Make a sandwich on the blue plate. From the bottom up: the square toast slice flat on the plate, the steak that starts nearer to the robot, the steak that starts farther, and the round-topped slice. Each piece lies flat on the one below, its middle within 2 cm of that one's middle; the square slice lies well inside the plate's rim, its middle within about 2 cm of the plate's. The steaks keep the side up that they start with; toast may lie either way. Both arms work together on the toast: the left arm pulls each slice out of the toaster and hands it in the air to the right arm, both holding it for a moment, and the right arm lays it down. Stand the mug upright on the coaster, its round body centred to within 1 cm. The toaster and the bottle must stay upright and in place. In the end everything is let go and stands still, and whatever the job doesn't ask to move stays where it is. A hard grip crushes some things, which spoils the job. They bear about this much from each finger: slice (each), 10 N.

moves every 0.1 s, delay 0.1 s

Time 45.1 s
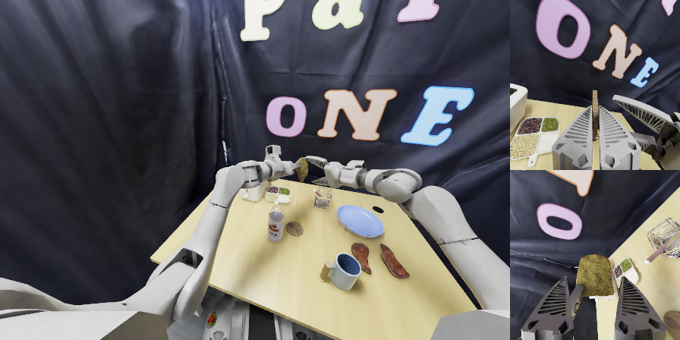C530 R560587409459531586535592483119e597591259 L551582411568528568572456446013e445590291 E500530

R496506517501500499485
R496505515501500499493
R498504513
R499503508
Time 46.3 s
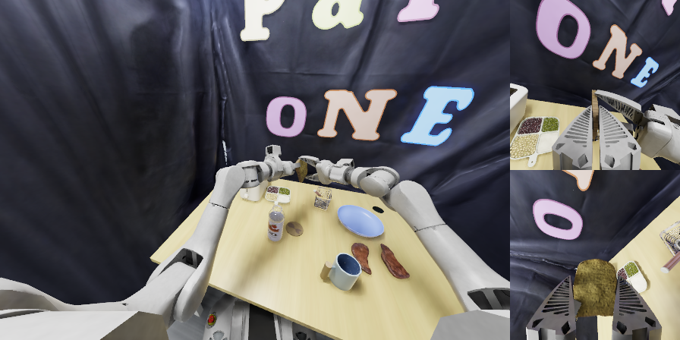C530 R556590418458530586535592485103e594591267 L551582411568528568572456446013e445590291 E500530

R501501502
hold
hold
hold
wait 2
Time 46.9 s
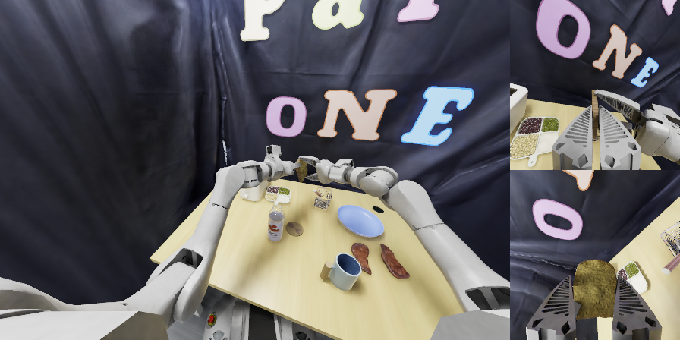C530 R557590419458530586535592485103e594591267 L551582411568528568572456446013e445590291 E500530

R500501500500500500491
R500501500500500500491
R500501500500500500495
hold
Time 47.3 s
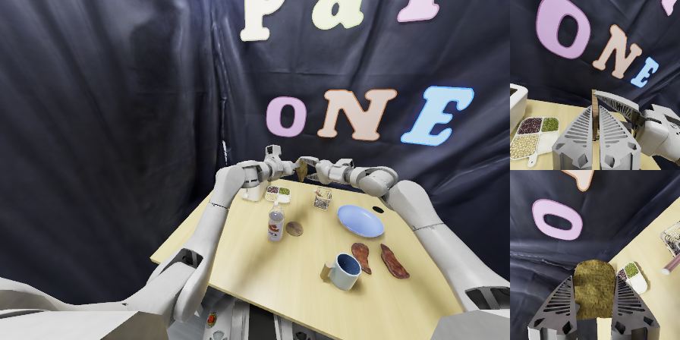C530 R557590419459530586536592485096e594591267 L551582411568528568572456446013e445590291 E500530

hold
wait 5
L500501500500501500518
L500501500500501500518
L500501500500500500511
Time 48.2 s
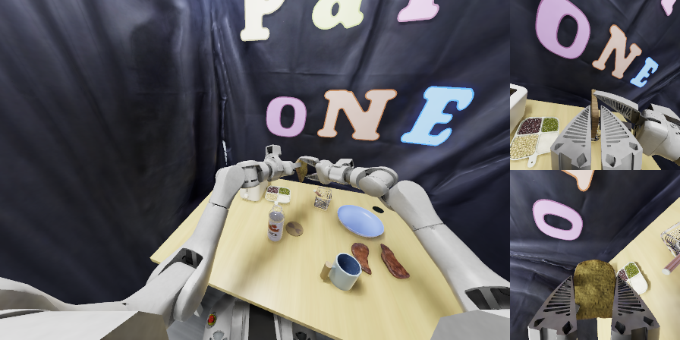C530 R557590419459530586536592485096e594591267 L551582411568528567571456445029e444589291 E500530

hold
hold
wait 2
L489495490
L479490480
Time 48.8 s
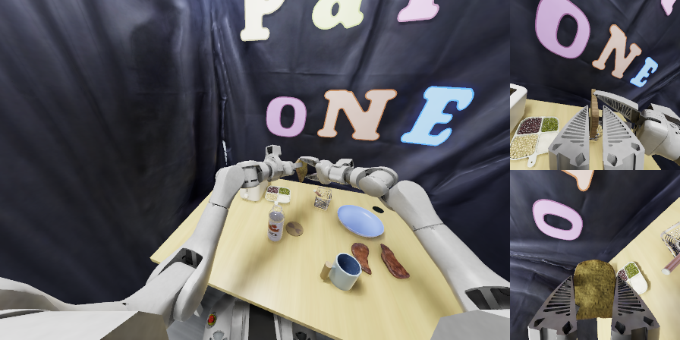C530 R557590419459530586536592485096e594591267 L550581410569528567571456445030e444590290 E500530

L474490476
L485495484
R512509496497499496500 L482504499500499503500
R523517492495499492500 L474510509501498505500e479497503
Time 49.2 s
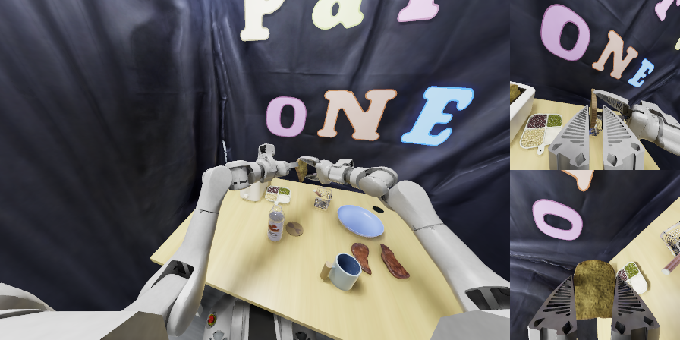C530 R558592418459532585537591484096e595590267 L542579404568529568572457446030e440592286 E500530

R530518491495499490500 L468510513501497506500e474495504
R530519490494499490500 L467511518502496506500
R530519490494499490500 L469512522502496506500
R530517491495499490500 L470514523502496507500
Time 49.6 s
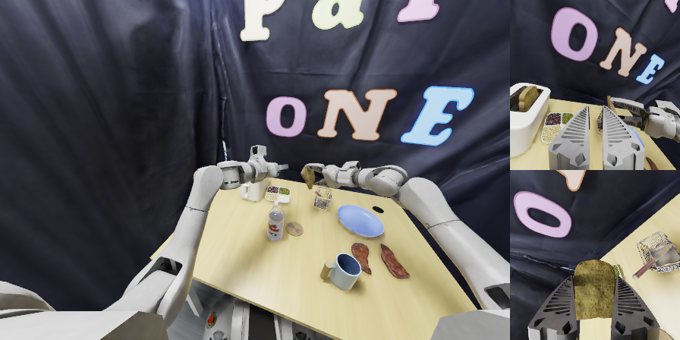C530 R569601414463545581550583477096e601586266 L530585410563533571578464448030e433591288 E500530

R519509495497499494500 L481507515501497504500
R520510495496499494500 L482507514501498504500
R526514493495499492500 L476511518502497505500e483492506
R529517491495499490500 L470513522502496507500
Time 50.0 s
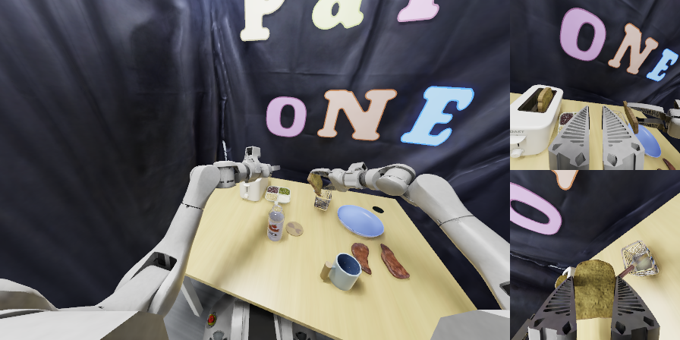C530 R579608412468554578559576472096e605582267 L522589417557536574582470451030e428589289 E500530

R517511494497499494500 L481508515501498504500
R518512494496499493500 L481507515501498504500
R524517492495499491500 L477511518502497505500
R530517492495499489500 L472513522502496507500
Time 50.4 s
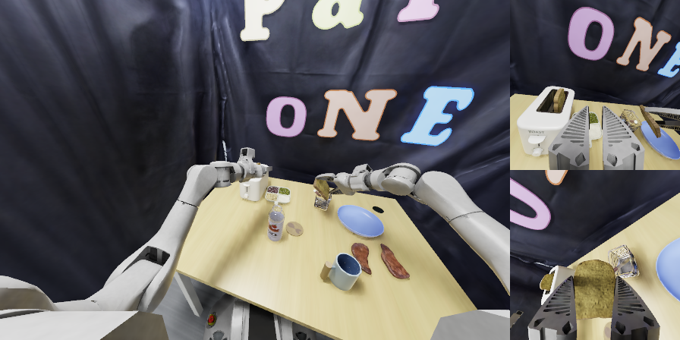C530 R587615408473562574567567468096e608579267 L513594423552539576586477454030e424586291 E500530

R519510495497499493500 L483507514501498504500
R519510495496499494500 L482506514501498504500
R525515493495499492500 L477510518502497505500
R531517493495499489500 L472513522502496506500
